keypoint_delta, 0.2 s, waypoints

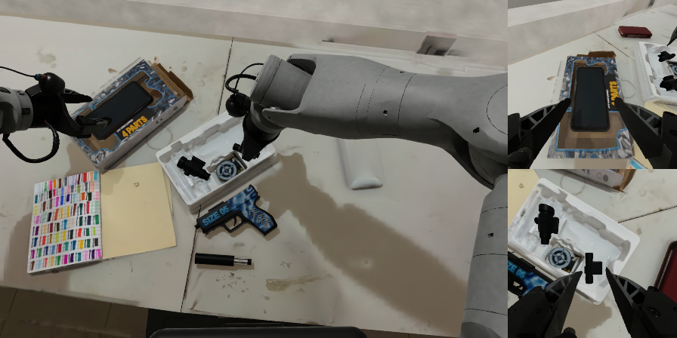R -10 747 353, -23 97 11, 40 0 92, 47. L -349 725 422, 49 75 44, 70 -4 -71, 82. Camera 806, 0 93 36, 100 0 0

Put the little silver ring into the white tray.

R540500510498500496502500504 L500500500503500497497500504
